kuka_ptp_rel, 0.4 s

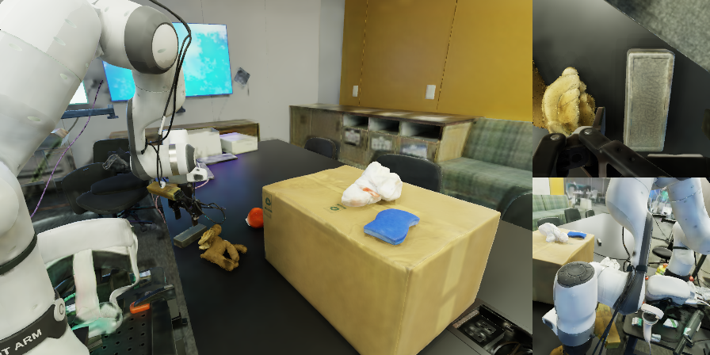R joints 26 37 30 -120 -35 152 48, 289 481 80, -2 1 -100, -56 83 2, 88. Camera 242 -427 560, 36 87 -35, 92 -39 -4

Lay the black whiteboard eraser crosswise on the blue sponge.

PTP_REL {A1 -0.23, A2 0.23, A3 0.17, A4 0.08, A5 -0.44, A6 0.18, A7 0.28}
GRIP(89.1)
